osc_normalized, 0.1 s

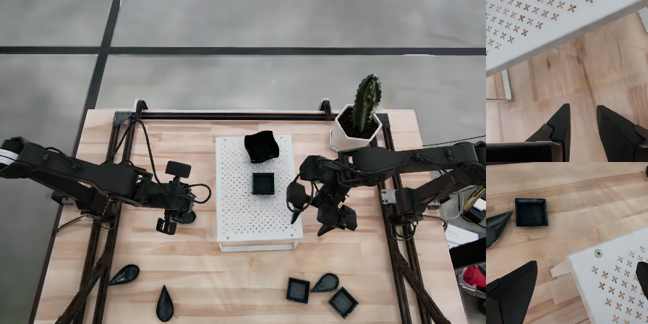R -83 -139 193, -49 41 -77, 33 91 27, 72. L -7 171 161, 20 -51 -83, -92 20 -34, 17. Camera -305 24 1040, 43 0 -90, 1 -100 0

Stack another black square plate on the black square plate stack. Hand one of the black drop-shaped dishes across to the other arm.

[-0.028, -0.018, -0.017, -0.012, -0.022, 0.079, -0.83, -0.006, 0.020, -0.020, 0.003, -0.004, -0.004, 0.61]
